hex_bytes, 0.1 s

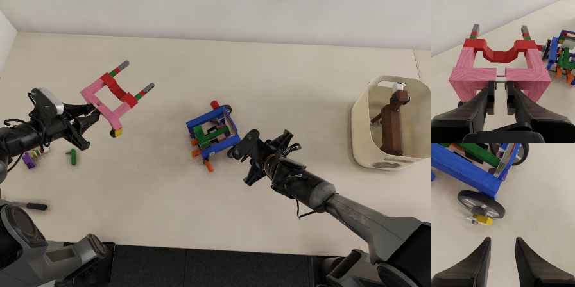R 121 772 285, -10 83 55, 63 -37 68, 26. L -303 673 347, 56 54 63, 73 4 -68, 28. Camera 878, 0 93 37, 100 0 0

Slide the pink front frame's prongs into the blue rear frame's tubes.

84E80E808809820844BC58037FB7FB7FF8067F4FFF
